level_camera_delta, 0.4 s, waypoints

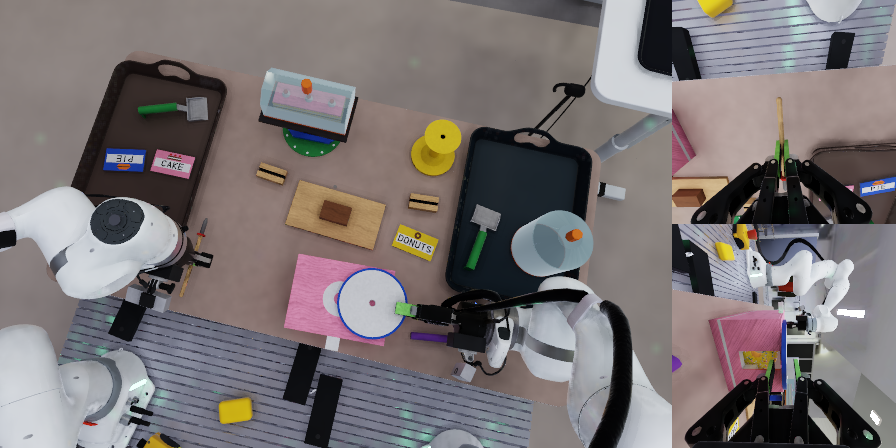R 127 930 37, -98 0 18, 0 -100 0, 35. L -307 973 143, 0 100 0, -97 0 25, 7. Camera 1048, 0 98 22, 100 0 0

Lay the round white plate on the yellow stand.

R499500500500500500465 L500500499500500500493
